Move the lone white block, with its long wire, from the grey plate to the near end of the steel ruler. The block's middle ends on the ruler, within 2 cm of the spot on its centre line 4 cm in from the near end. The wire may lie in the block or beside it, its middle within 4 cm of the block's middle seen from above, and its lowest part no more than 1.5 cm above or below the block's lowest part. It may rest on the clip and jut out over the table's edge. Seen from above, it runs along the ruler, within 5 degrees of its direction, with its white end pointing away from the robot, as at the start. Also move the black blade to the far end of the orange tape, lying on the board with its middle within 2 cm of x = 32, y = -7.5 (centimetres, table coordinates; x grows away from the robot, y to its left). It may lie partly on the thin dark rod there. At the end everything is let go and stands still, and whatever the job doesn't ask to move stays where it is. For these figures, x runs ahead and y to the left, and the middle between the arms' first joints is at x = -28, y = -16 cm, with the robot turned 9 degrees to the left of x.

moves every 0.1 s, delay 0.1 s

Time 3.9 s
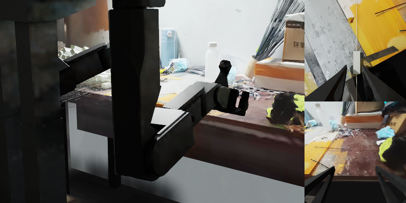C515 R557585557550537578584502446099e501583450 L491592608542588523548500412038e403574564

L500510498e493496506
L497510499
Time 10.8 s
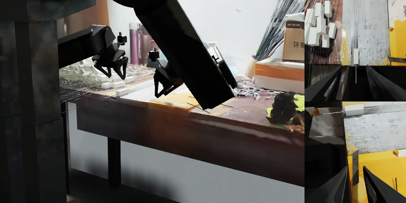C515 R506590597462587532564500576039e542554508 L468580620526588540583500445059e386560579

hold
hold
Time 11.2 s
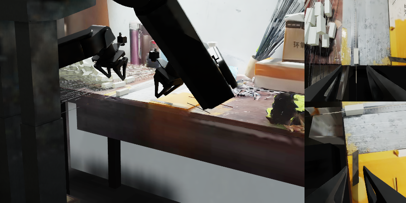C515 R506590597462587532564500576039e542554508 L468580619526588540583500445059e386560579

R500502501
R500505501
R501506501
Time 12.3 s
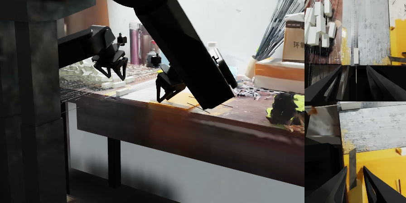C515 R507594598462586534565499576039e542554508 L468580619526588540583500445059e386560579

R494509499
R500500500500500500500
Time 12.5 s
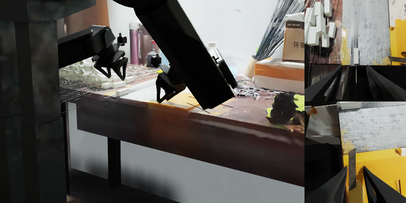C515 R507594598462586534565498576039e542554508 L468580619526588540583500445059e386560579

hold
hold
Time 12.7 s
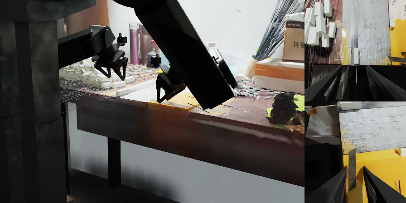C515 R507594598462586534565498576039e542554508 L468580619526588540583500445059e386560579

hold
R499501500500500500471
R500501500500500500471
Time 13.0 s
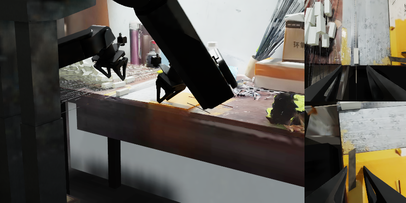C515 R507594598462586534565498576033e542554508 L468580619526588540583500445059e386560579

R499501500500500500483
R499500500500500500493
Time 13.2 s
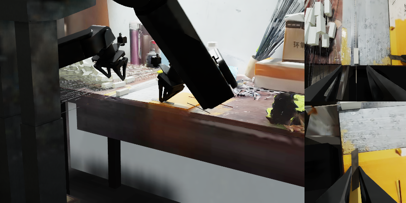C515 R507594598462586534565498576017e542554508 L468580619526588540583500445059e386560579

R499500500500500500493
R499500500500500500493
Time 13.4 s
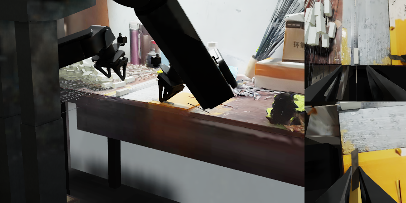C515 R507594598462586534565498576017e542554508 L468580619526588540583500445059e386560579

R499494500
R499488500
R499481501
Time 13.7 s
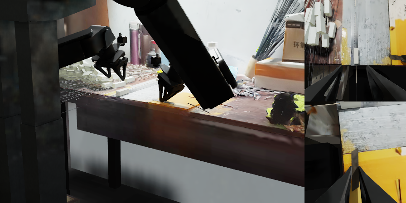C515 R508594597463587533565499576017e542554508 L468580619526588540583500445059e386560579

R499475502
R501480503
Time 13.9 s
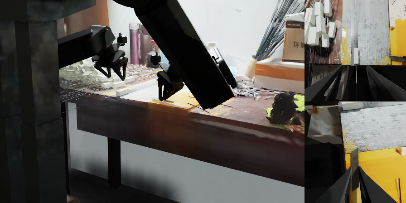C515 R507592597462587532565500576017e542554508 L468580619526588540583500445059e386560579

R502487504503499500490
R503494502
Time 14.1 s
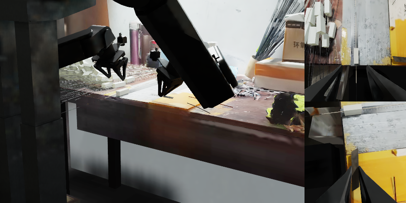C515 R507589597462587533565500576017e543554508 L468580619526588540583500445059e386560579

R503495501
R503496501
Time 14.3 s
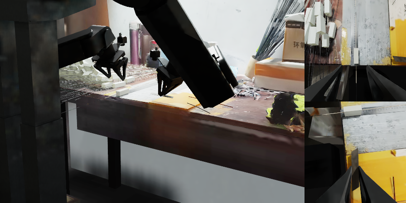C515 R506589597462586533565500576017e543554508 L468580619526588540583500445059e386560579

R503495501
R502496501
R501496501
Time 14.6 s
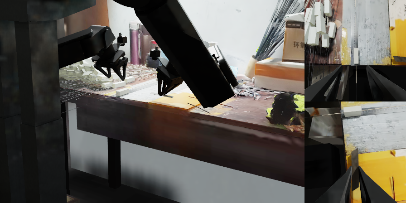C515 R506588598462586533565499576017e543553508 L468580619526588540583500445059e386560579

hold
hold
